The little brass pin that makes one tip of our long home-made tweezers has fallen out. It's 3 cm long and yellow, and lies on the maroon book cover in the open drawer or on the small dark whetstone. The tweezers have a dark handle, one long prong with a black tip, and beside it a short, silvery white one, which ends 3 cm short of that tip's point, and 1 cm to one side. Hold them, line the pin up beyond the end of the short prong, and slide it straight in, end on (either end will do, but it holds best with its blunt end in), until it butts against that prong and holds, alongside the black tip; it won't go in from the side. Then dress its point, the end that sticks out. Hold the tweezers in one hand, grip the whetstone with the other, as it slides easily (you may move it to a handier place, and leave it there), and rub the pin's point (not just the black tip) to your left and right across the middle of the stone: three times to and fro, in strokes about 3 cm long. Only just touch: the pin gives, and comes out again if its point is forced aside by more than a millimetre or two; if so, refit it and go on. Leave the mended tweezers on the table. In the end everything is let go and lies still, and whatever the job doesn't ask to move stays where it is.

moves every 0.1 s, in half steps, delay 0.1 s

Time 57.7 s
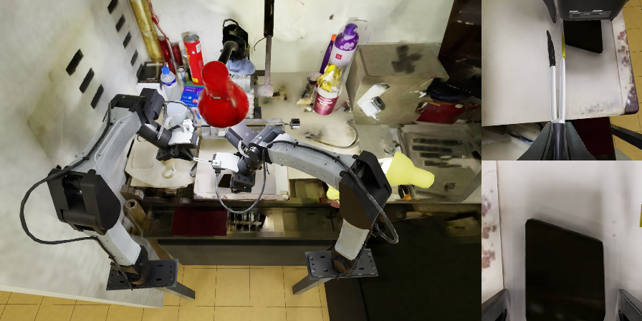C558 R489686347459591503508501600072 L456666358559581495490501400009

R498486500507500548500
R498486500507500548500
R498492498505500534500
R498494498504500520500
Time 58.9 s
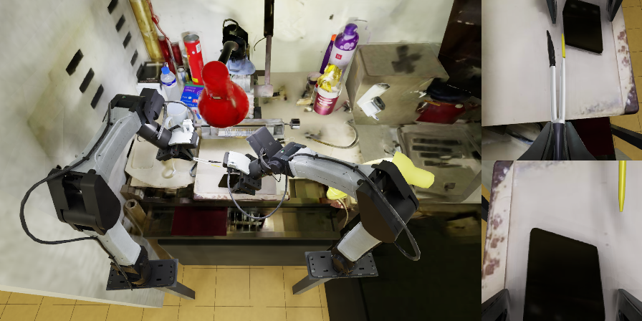C558 R488686348434575505508501600072 L456666358559581495490501400009

R506496501
R506496501
R504498502
hold
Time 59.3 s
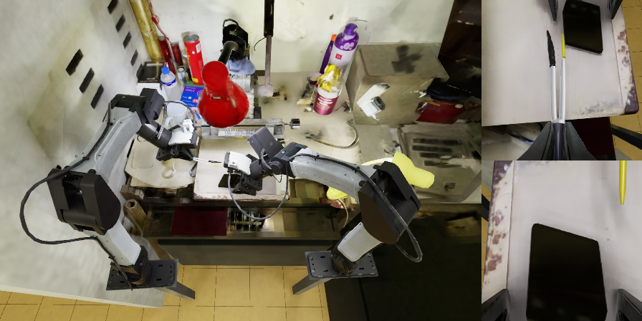C558 R489686347435575505509501600072 L456666358559581495490501400009

hold
R498496502
R498496502
R498496502
R498496502
R498496502
R498498502
R498496502500500502460 L514504495502506498492
R496496502500500502460 L525506488502510498492
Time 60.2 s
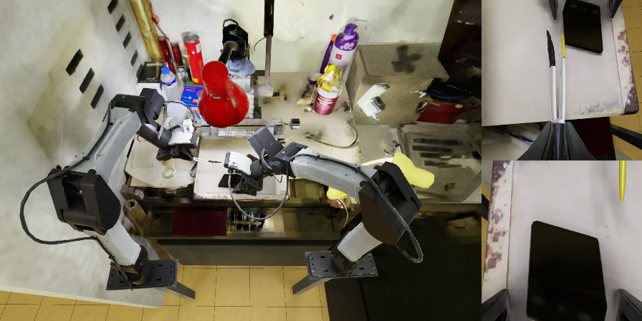C558 R489686347435576505509501600063 L456666358559581495490501400009

R496498500500498502460 L536510482504516498492
R496498500500498502460 L540514478504520498492
R496496500500498502460 L532514481502518498492
R496498500500498502460 L527512485504516498492
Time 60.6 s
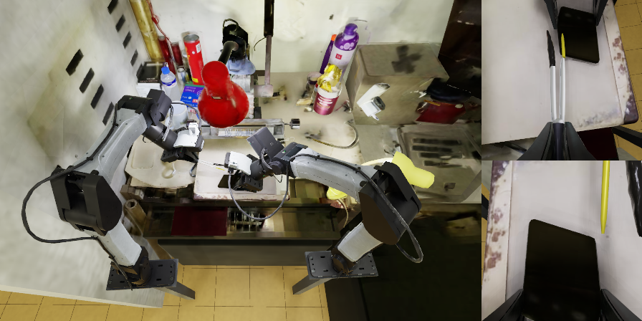C558 R489686347435576505509501600050 L461666356558581493484503401009

R496498500 L523514490502514498492
R496498500 L523516490502512496492
R496498500 L521518490500512496492
R496498500 L517520490500510498492
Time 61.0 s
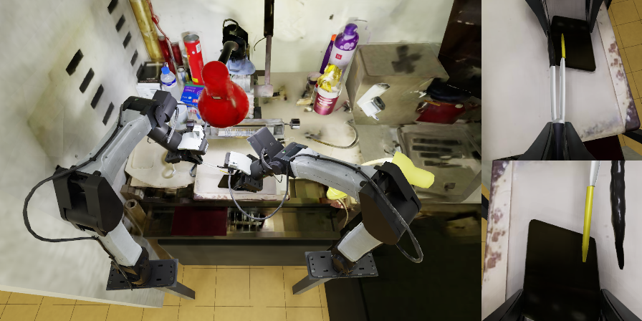C558 R489686347435576505509501600050 L464667355558581491478505403008

R496498500 L517518492500510498492
R496498500 L519522492498512496492
R496498500 L517522492498510498492
L513522493496508498492
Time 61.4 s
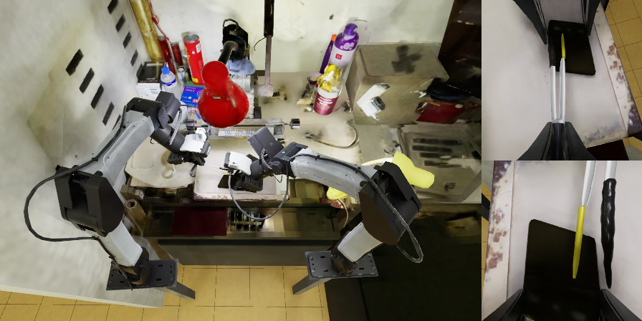C558 R489686347435576505509501600050 L465668355558581490474507404008

L509520493496506498492
L508518495496504498492
L508518495494504499492
L508516495494502499492
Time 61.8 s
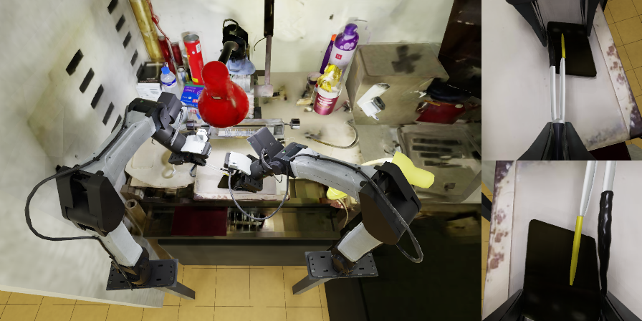C558 R489686347434575505508501600050 L466668354558581490472507404008

L506514495494502499492
L504508496
hold
hold
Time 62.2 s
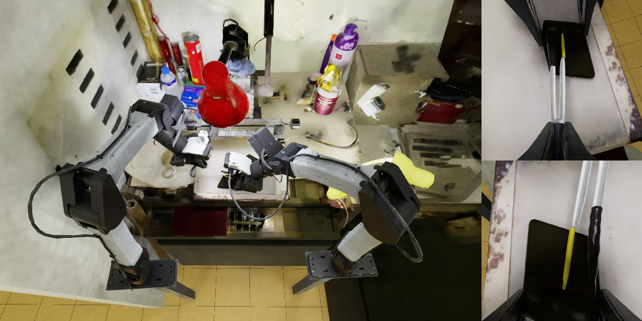C558 R489686347435575505508501600050 L466670354558580487472505404008

hold
hold
hold
L502506498
L504512496
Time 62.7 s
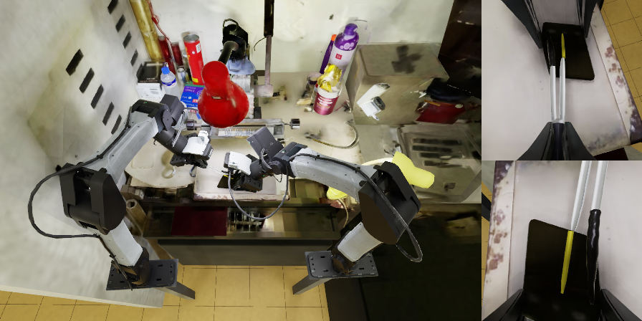C558 R489686347434575505508501600050 L467670354559580487472505404008

L503510494
L504508496
L502506500
L502506500
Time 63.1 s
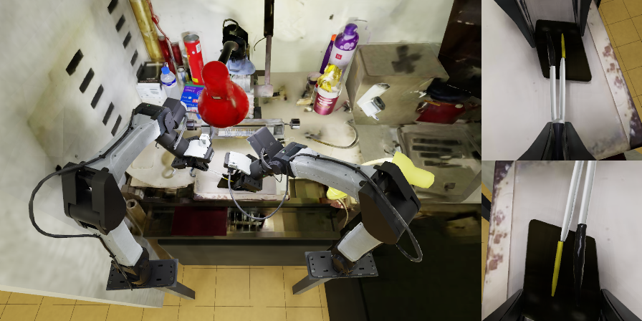C558 R489686347434575505508501600050 L467673353558580485471504404008

L500502502
L500500502
hold
hold
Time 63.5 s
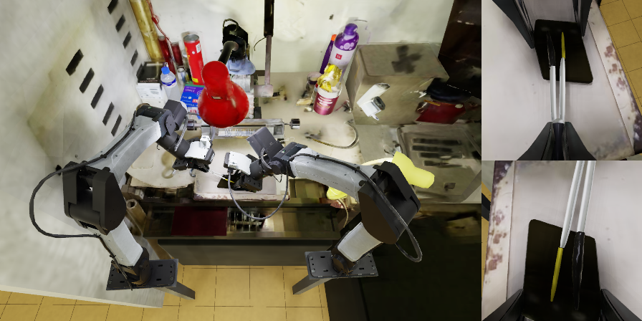C558 R489686347434575505508501600050 L468675353559579485471504405008

L496498500
L496496500
L496496500
L496496500
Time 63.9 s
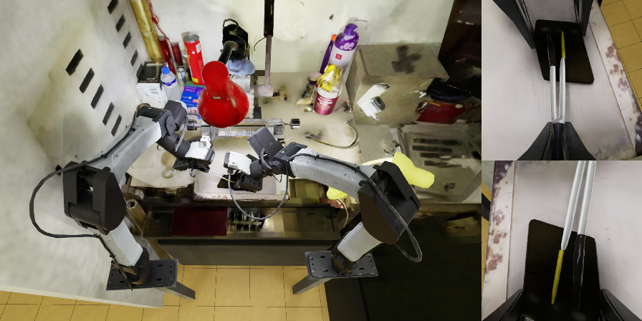C558 R489686347434575505508501600050 L468675353559579485471504404008

L496496500
L494498501
L494500501
L496500500
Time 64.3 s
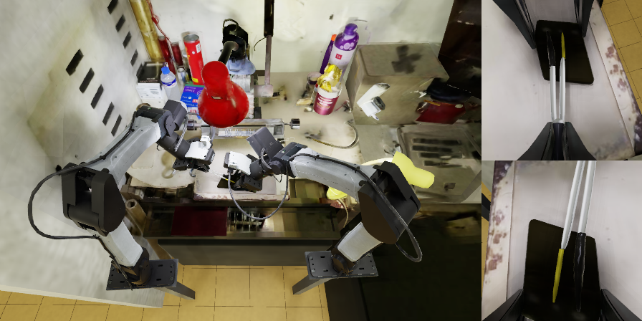C558 R489686347434575505508501600050 L468674353559580486471505404008

hold
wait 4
L512500501
L524500500502498500492
L526500501
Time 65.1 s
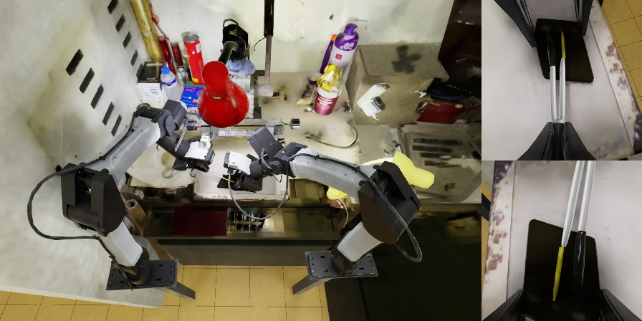C558 R489686347434575505508501600050 L468674353558580487471505404008

L524500504
L509500507
L497502506502500500492
L485502508
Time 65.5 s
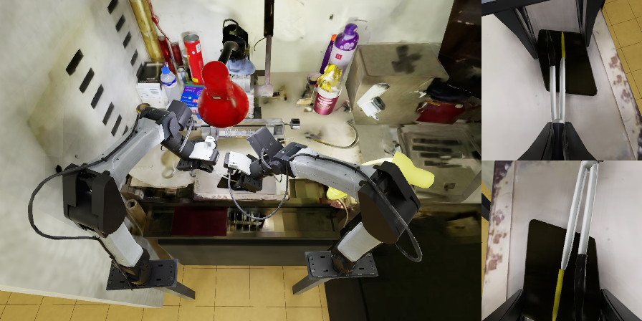C558 R489686347434575505508501600050 L471674352558580487472506404008

L475502506504504498492
L464502505502506498492
L458502502502506498492
L467502495500508498492
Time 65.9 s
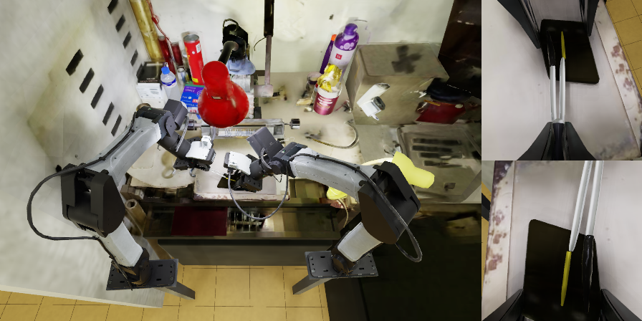C558 R489686347434575505508501600050 L467674354559580489471507404008

L477500492500508498492
L493500491500506498492
L503500492
L515500492
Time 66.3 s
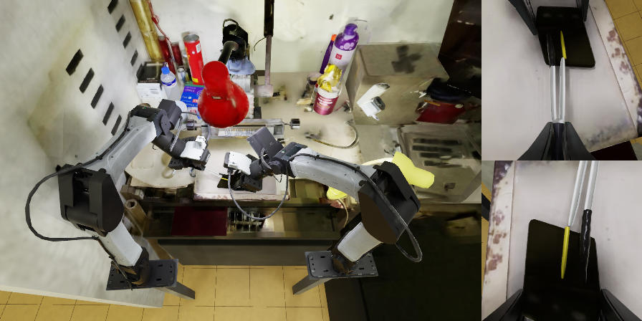C558 R489686347434575505508501600050 L464674354558580489470509405008

L527500493
L536500497
L542500498500500498492
L536500501
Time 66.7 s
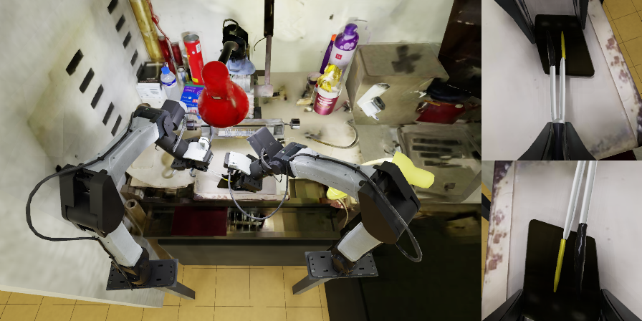C558 R489686347434575505508501600050 L467674353558580488468509406008

L529500505
L511500509502498500492
L499502510
L485502509504502500492
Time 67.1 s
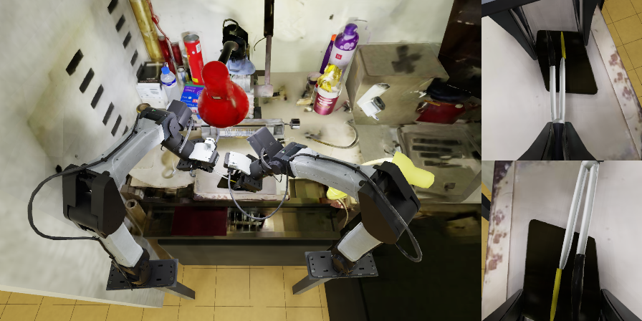C558 R489686347434575505508501600050 L471674352558580488468509406008

L475502508
L467502507504506500492
L460502504502506500492
L466502499500508500492
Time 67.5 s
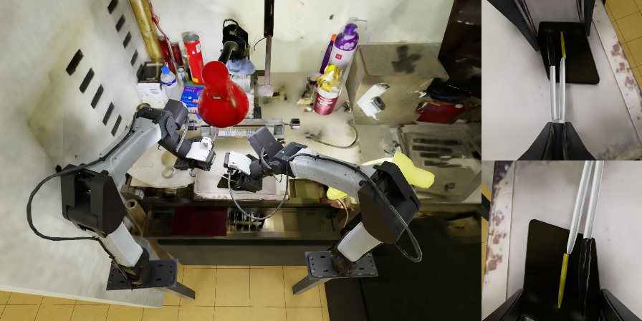C558 R489686347434575505508501600050 L468674354559580489468511406008

L474502497500508498492
L489500495500506498492
L502500496
L518500496
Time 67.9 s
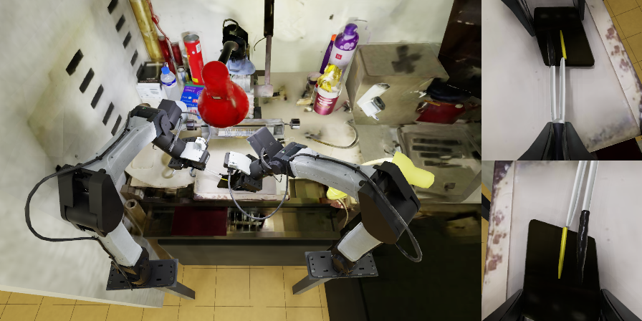C558 R489686347434575505508501600050 L464674354558581489466512407008

L528500495
L536500499500500498492
L542500500
L538500500
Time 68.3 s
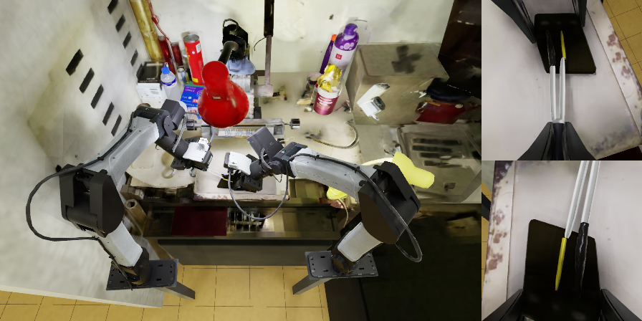C558 R489686347435575505508501600050 L467674353558581489465512407008

L528500503
L511500507
L499502508
L487502507
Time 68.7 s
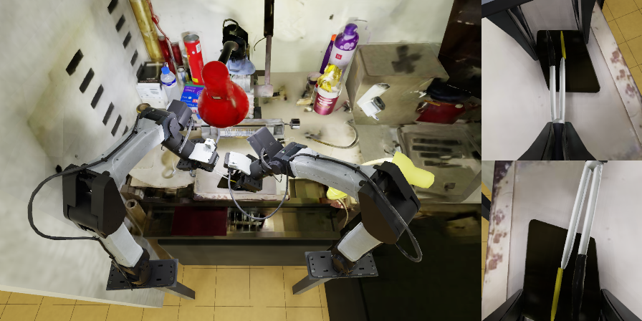C558 R489686347435575505508501600050 L471674353558580488465512407008

L476502506502502500492
L466502505
L460502504500504500492
L466502499
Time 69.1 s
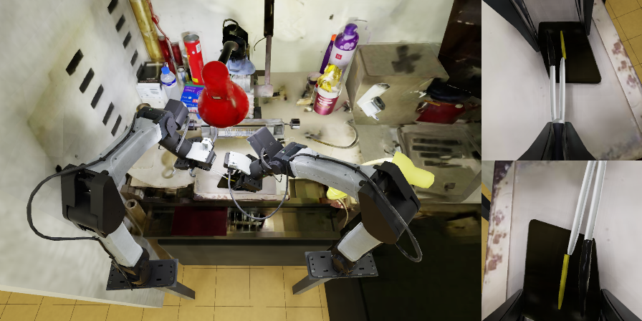C558 R489686347434575505508501600050 L468674354558581490466513407008

L473502495498506500492
L489502493
L499500494
L514500495
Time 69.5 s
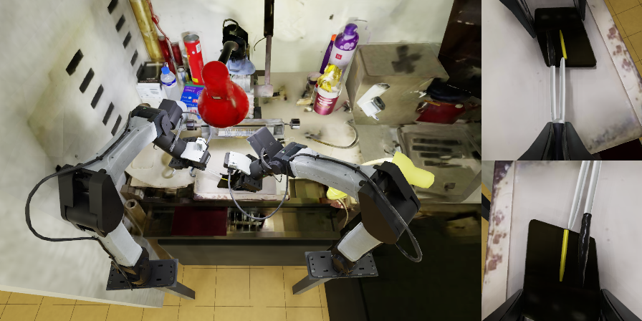C558 R489686347434575505508501600050 L465674354558581490465513407008

L525500494498500498492
L534500495
L538500498498498500492
L528500501
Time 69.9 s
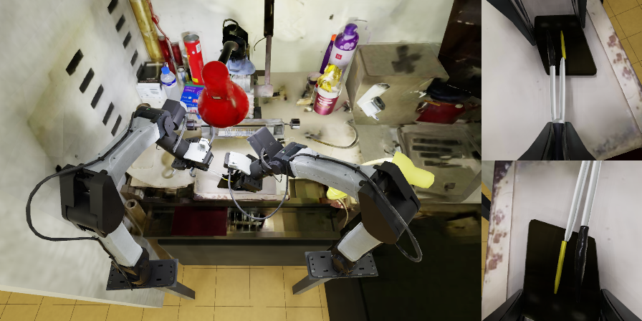C558 R489686347435575505508501600050 L468674353558581489464513407008

L520500504
L517500508500494500492
L509500509
L501500508502498498492
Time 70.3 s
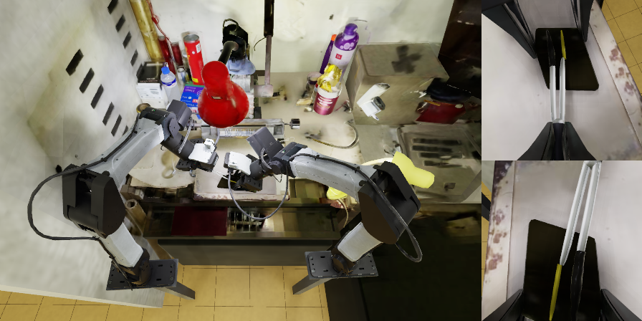C558 R489686347435575505508501600050 L471674353558581489465512407008

L491500509
L486500505
L482500506500502498492
L482500504
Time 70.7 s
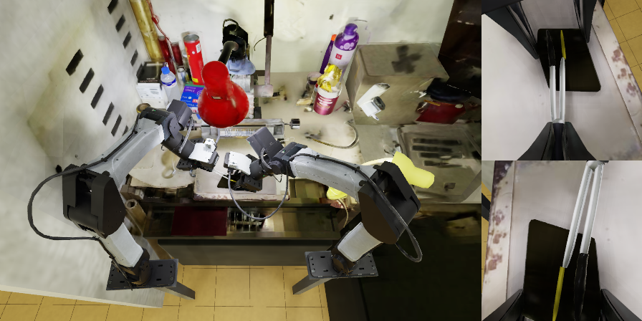C558 R489686347434575505508501600050 L470674353558581489466512407008

L488502501
L494500499
L496500498
L496500498
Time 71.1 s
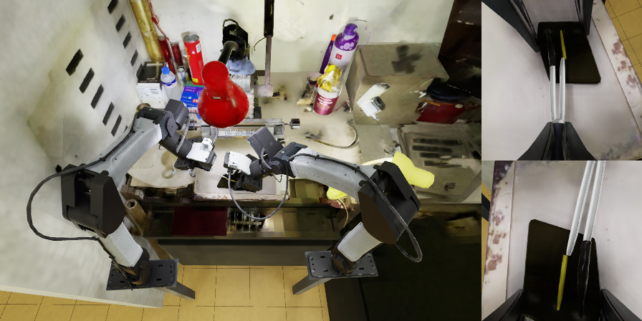C558 R489686347434575505508501600050 L469674354558581490466513407008

L496500498
hold
hold
hold
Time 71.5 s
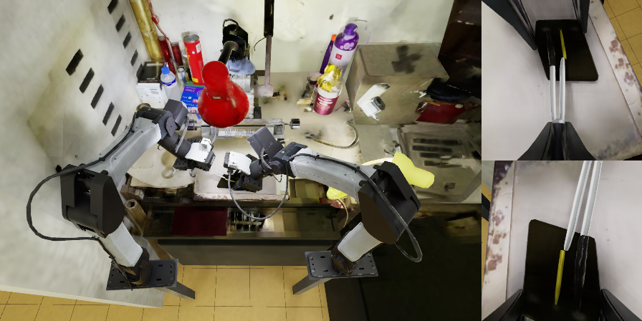C558 R489686347434575505508501600050 L468674353558581489465512407008

hold
hold
L504500504
L502500504
L502500504
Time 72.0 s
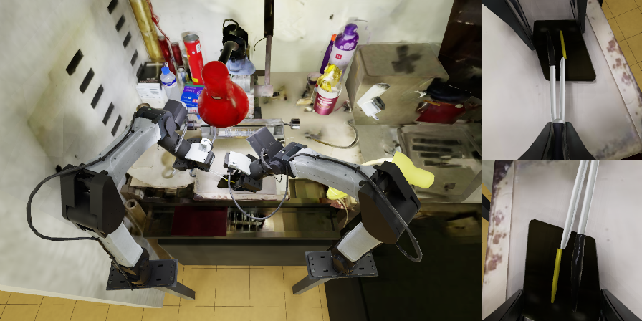C558 R489686347434575505508501600050 L468674353558581488465512407008

hold
hold
hold
hold
R500498498500500498523 L490492499500492496492
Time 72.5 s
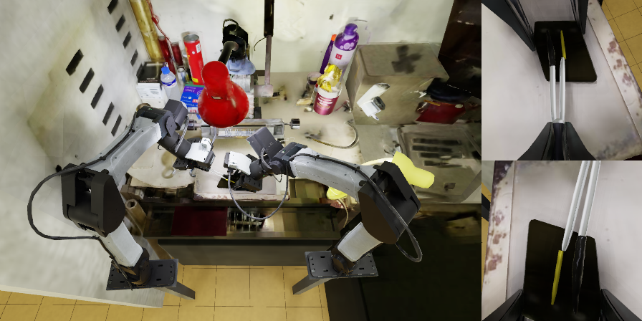C558 R489686347434575505508501600050 L468674353558580488465512407008

R500496500500500500523 L480482496499486494492
R502496500500502500521 L456474498497472488492
L437464494496464484492
R510494497 L426460505498458482492
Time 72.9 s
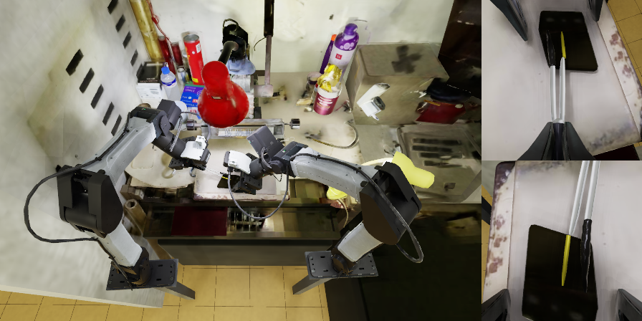C558 R488684348433574506508499600071 L463674354561579491473510404008

R518484496 L425464515498456480492
R518486494 L453478511498470484492
R524474494495500494500 L458488518496470484492
R531470491493498493500 L455490528498470484492
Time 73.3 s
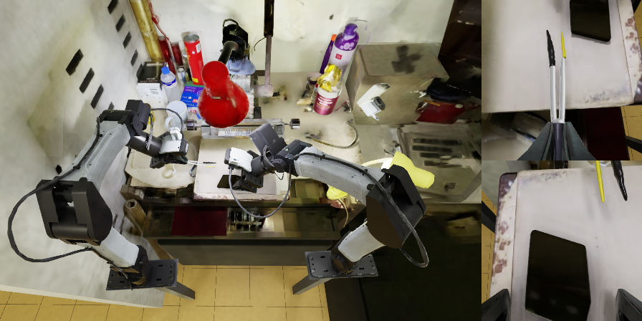C558 R489680348432573508509498600071 L451669358566575505495511401008

R529478489493498493500 L460490528501472486492
R533478485493498493500 L453498539501470486492
R534480481491496493500 L458506546499468486492
R531484483491496491500 L464508544499472486492
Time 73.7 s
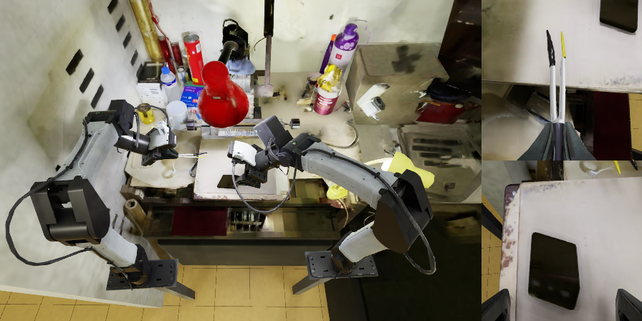C558 R492673349432573509510498599071 L442668363569571515511510401008

R529484485493496493500 L461520554499468486492
R527488483491496493500 L461526558498466484492
R525498484491496493500 L469526553499470486492
R521500486491496493500 L470534559496468484492
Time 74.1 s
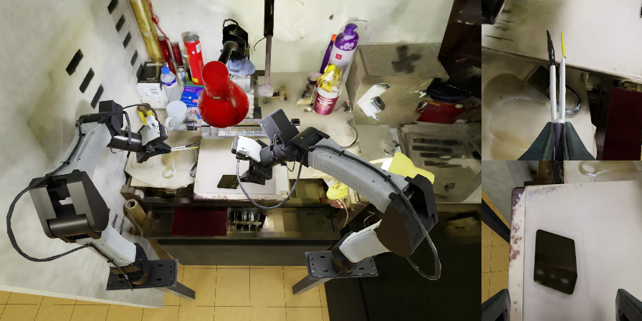C558 R495668349432573509510498599071 L435671371569568526528508404008

R517504486493496493500 L474540563498466484492
R513506487493496493500 L477540556498470484492
R511510487493498495500 L479550554496470484492
R511512489493498495500 L483556558496470484492
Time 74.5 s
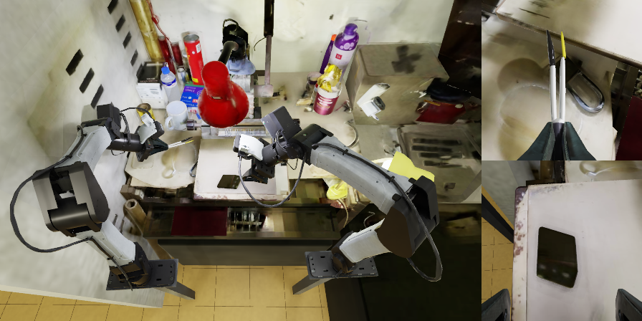C558 R496666348433574508510498600071 L430678379568565534543502410008

R509514489493498495500 L485564556496470484492
R509516491493498495500 L489572551496470484492
R509516491493498495500 L490574547496472484492
R507514493495498494500 L492572545499472486492
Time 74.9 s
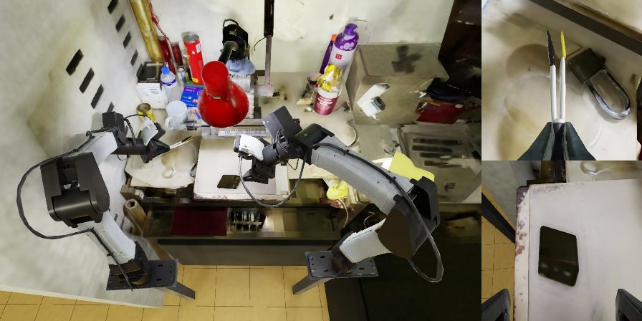C558 R496666348433574507510499600071 L428690385567563540555494417008

R505512493496498496500 L492570541499476488492
R502510496 L493560535501478490492
R500508498 L495550531503482492492
R500508500 L496538524505484493492
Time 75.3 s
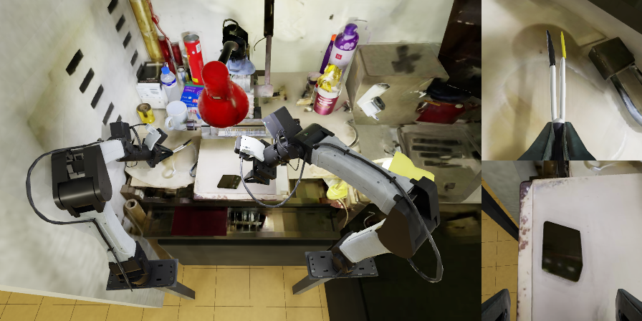C558 R497666347434575506509500600071 L427702388566561544563486424008

R500508500 L496532520506486495492
R500506500 L498524518506490497492
R500508500 L499520514504492498492
R500506500 L499520510504492500492
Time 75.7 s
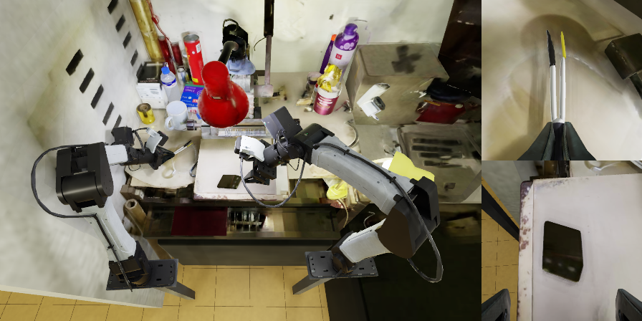C558 R497666347434575506509500600072 L427708390565560547567484428008

R500508500 L501520506504492500492
R500506500 L500522504502492500492
R500506500 L501524506502492500492
R500506500 L501520506502494500492
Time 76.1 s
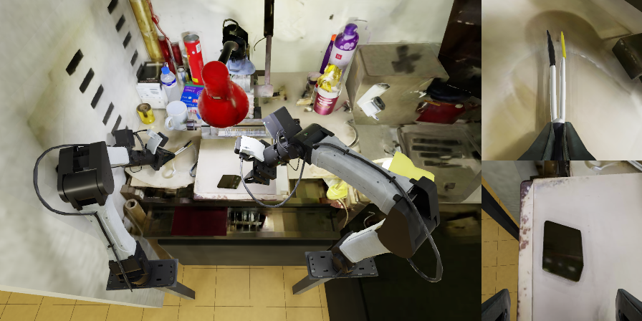C558 R497667347434575505509500600072 L427710391565559549569482430008

L500514504504496502492
L500508504
L502506502
L502506502
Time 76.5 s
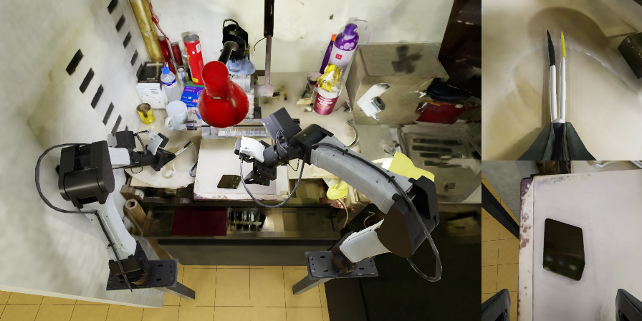C558 R497667346435575505509501600072 L427712392564558549570482430008

L502506500
L500506500
hold
hold
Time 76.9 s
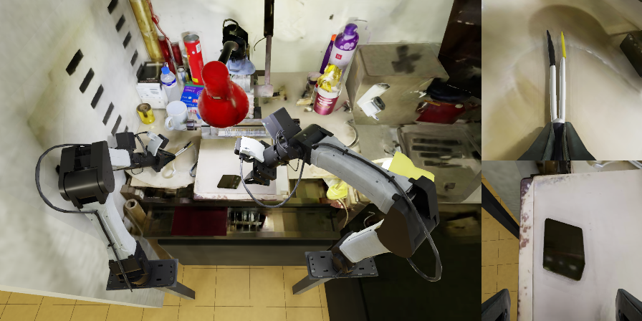C558 R497667346435575505509501600072 L426712391564558551570483431008

hold
hold
hold
hold
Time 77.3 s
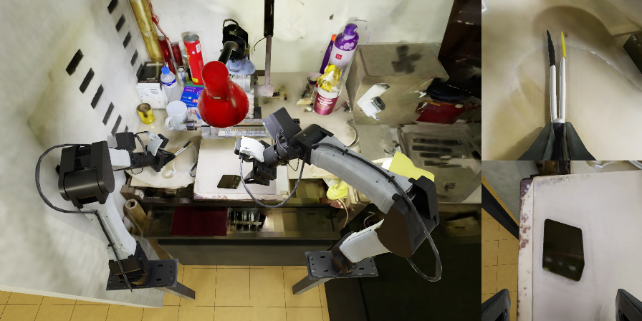C558 R497667347434575505509501600072 L426712392563558551571484431008

L502498498498500500522
L502498498498500500522
L502496498498500500517
L498498498
L498488496
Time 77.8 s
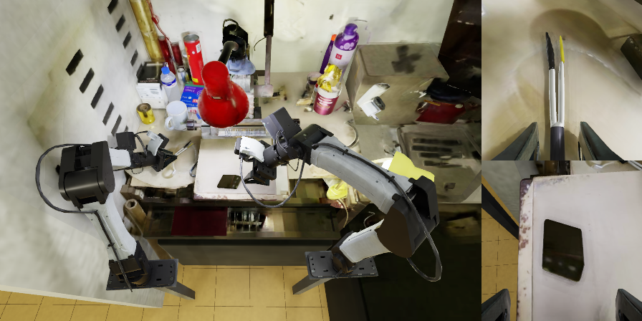C558 R497667347434575505509501600072 L427712392564557551570484431029

L495478492
L495454486
L494428482
L496408482
